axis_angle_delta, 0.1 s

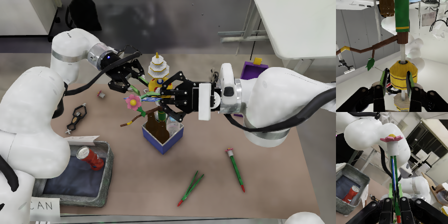R 379 29 445, 6 100 -6, 71 -1 70, 9. L 513 69 307, -67 -74 -4, 74 -67 9, 39. Camera 28 -5 952, 51 -2 -86, -2 -100 0

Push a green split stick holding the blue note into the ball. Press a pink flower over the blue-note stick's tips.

right position: 0.0 0.0 0.1; rotation: -0.41 -0.91 -0.06 0.1; gripper: 0.0
left position: 0.5 -0.5 -0.7; rotation: 0.24 0.77 -0.59 2.5; gripper: 3.9
